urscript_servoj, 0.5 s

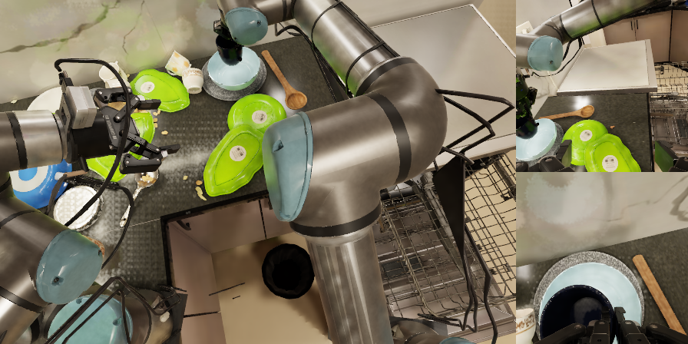R joints 114 -40 51 -119 -94 -163, 767 155 156, 30 5 -95, 11 -99 -2, 9. L joints 70 -130 143 -153 -113 -145, 349 209 338, 53 -61 -59, -83 -50 -23, 88. Camera 77 -10 771, 41 10 -91, 11 -99 -6
servoj([1.9853, -0.7010, 0.8916, -2.0691, -1.6436, -2.8459]) # right
rq_move(229) # right
servoj([1.2199, -2.2763, 2.4964, -2.6622, -1.9676, -2.5329]) # left
rq_move(0) # left

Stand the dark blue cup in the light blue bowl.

servoj([1.9877, -0.6734, 0.8597, -2.0570, -1.6610, -2.8445]) # right
rq_move(255) # right
